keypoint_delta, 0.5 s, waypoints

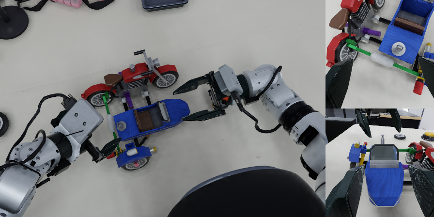R 39 589 223, -95 7 -29, -30 -7 95, 51. L -114 587 181, 52 65 55, 67 8 -74, 78. Camera 684, 0 94 34, 100 0 0

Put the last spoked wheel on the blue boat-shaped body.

R500500500502501495499501504 L451523472474485573423484519
